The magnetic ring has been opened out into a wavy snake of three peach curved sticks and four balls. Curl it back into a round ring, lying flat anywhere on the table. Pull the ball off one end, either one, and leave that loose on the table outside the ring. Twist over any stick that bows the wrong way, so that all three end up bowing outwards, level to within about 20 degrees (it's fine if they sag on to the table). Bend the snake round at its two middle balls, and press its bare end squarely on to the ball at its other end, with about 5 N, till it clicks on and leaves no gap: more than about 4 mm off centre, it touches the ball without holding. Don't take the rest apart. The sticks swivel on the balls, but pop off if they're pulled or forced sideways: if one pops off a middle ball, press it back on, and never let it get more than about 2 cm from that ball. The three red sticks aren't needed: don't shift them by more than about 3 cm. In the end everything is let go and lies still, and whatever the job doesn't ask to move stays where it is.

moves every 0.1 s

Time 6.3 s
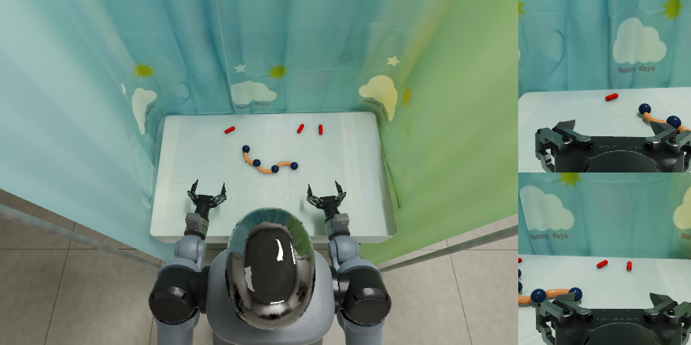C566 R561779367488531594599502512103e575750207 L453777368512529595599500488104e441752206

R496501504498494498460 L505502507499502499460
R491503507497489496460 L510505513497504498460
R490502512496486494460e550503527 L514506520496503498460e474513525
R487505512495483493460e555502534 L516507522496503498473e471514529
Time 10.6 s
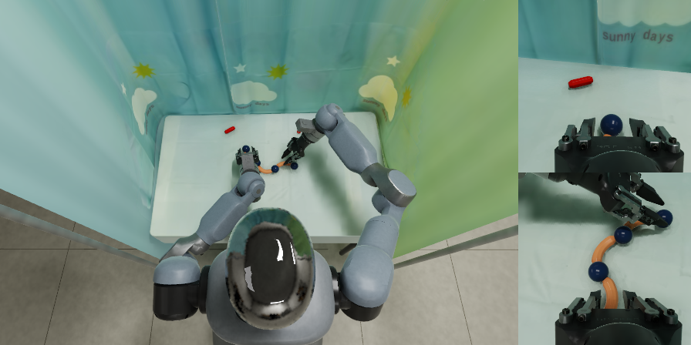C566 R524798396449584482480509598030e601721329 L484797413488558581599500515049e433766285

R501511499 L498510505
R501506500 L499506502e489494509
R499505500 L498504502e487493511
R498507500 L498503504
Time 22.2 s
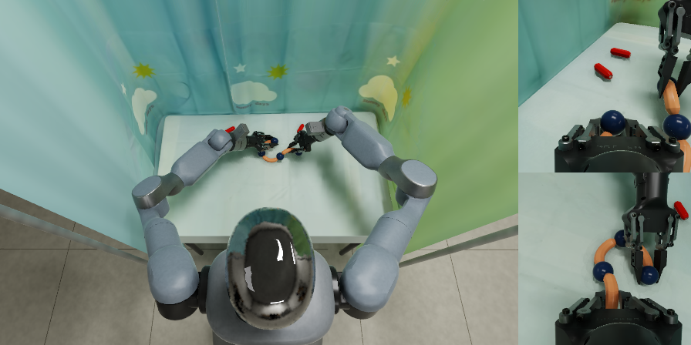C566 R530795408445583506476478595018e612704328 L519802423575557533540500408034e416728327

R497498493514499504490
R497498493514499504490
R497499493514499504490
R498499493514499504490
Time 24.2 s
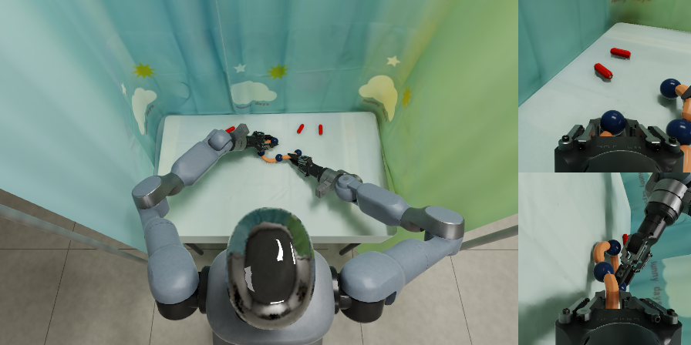C566 R530795403431534564489408536018e631717300 L519802423575557533540500408034e416728327

hold
hold
R500499500500500500516
R500499500500500500516
R500500500493501498514
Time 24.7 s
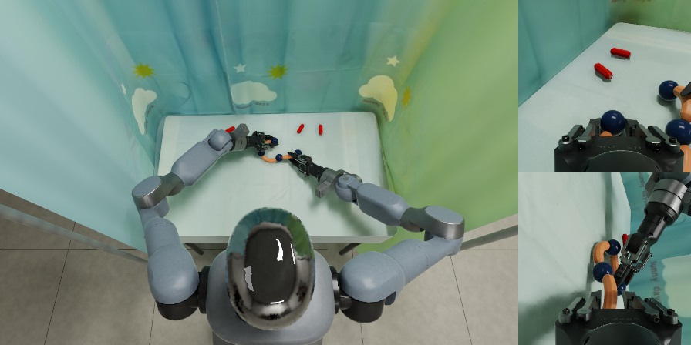C566 R530796403431536563488409539031e631716300 L519802423575557533540500408034e416728327

R500501499486502497505
R499495501484502497500
R498496500482502497500
R499497501482502496500
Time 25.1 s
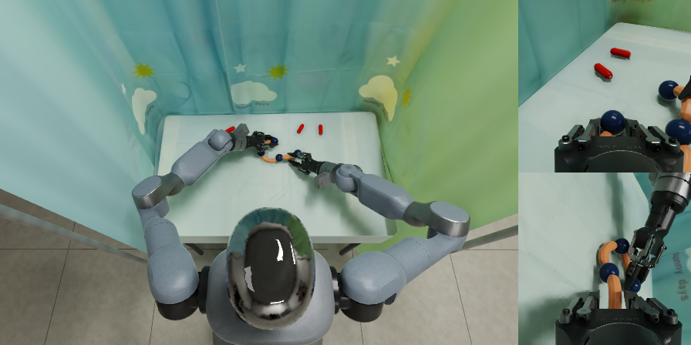C566 R530797402435554553486422561033e632712302 L519802423575557533540500408034e416728327

R499497501482502496500
R498497501482502496500
R499497502482502496500
R499497503482502496500
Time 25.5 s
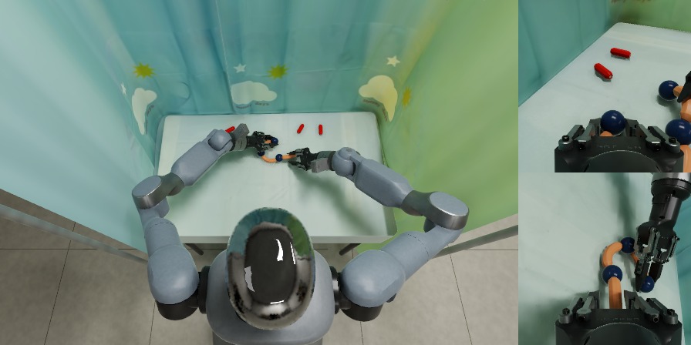C566 R530797401439570538484442580033e629709308 L519802423575557533540500408034e416728327

R500498503482502496500e487501518
R501499502481502496500e484502519
R501499502481503496500
R501499504482503496500
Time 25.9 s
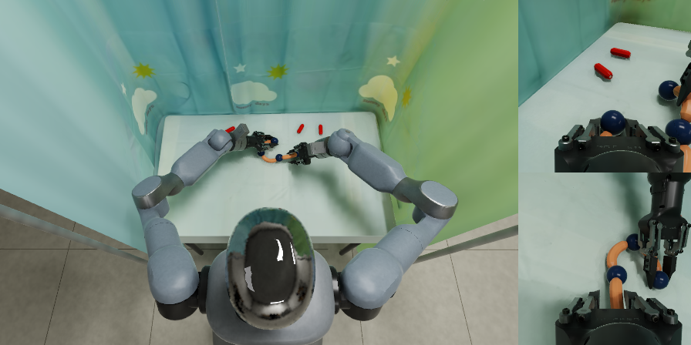C566 R529797400444581518483468593033e622709317 L519802423575557533540500408034e416728327

R501498504482503496500
R502500503481503495500
R502500503481503495500
R502500503481503496500
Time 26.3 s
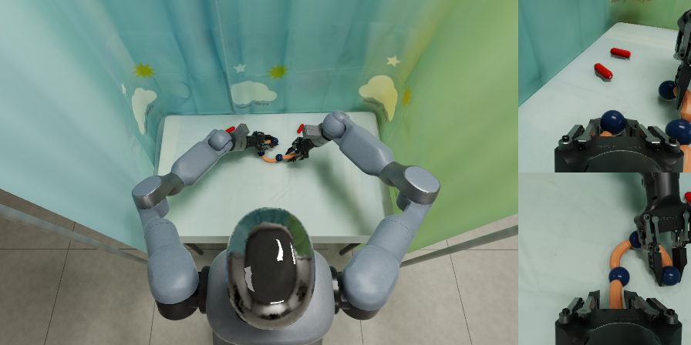C566 R529797399448585496485496599033e611708327 L519802423575557533540500408034e416728327

R504500503481503496500
R504501503481503495500
R503501503481504495500
R503500503482504496500
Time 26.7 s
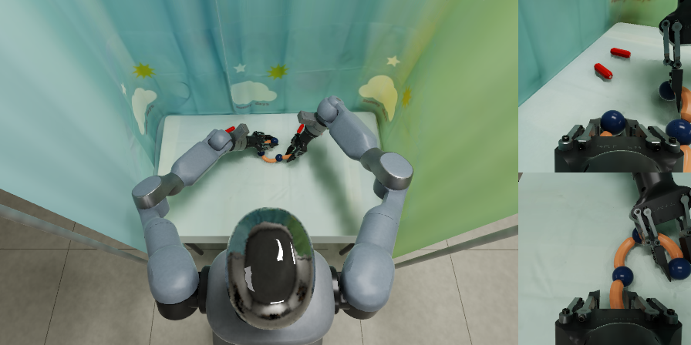C566 R529797398452584473487524596033e596708337 L519802423575557533540500408034e416728327

R504501504483504496500
R504501504491503497500
R507501506499502497500
R505500503
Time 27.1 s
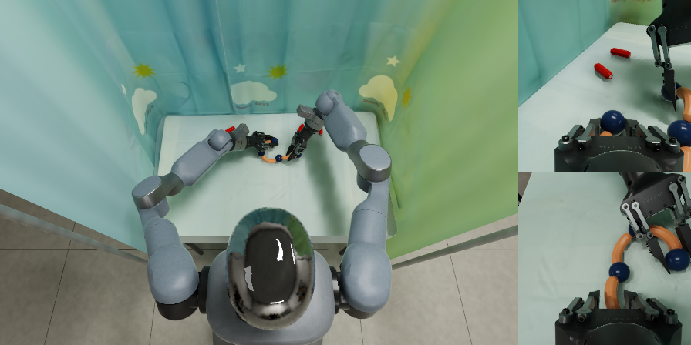C566 R530797399454582466491534594033e585706342 L519802423575557533540500408034e416728327

hold
hold
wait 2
R500500498499500500466
R499500496500500500466
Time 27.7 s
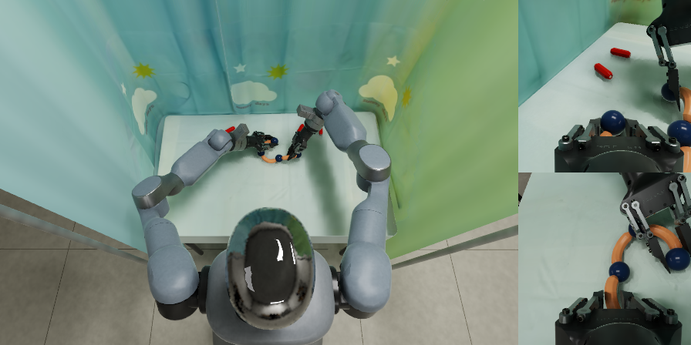C566 R530797399454582465491534593020e585706342 L519802423575557533540500408034e416728327

R499499497500500500477
R499499498500500500483
R500499499502500501483
R500498499505500501483e517488497
